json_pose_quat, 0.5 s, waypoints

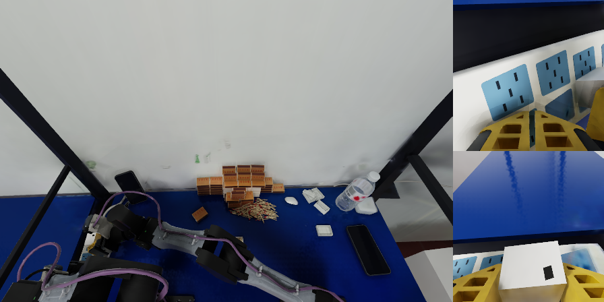R 178 472 65, -13 93 -34, 99 9 -13, 38. L 96 464 45, 52 24 -82, 85 -14 50, 0. Camera -45 29 794, 64 1 -76, 1 -100 0
{"right": {"position": [0.178, 0.472, 0.065], "rotation": [0.459, -0.578, -0.579, -0.346], "gripper": 0.038}, "left": {"position": [0.096, 0.464, 0.045], "rotation": [0.092, 0.699, 0.649, 0.286], "gripper": 0.000}}

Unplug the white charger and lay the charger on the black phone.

{"right": {"position": [0.181, 0.477, 0.103], "rotation": [0.527, -0.629, -0.480, -0.309], "gripper": 0.000}, "left": {"position": [0.087, 0.446, 0.027], "rotation": [0.101, 0.697, 0.669, 0.236]}}
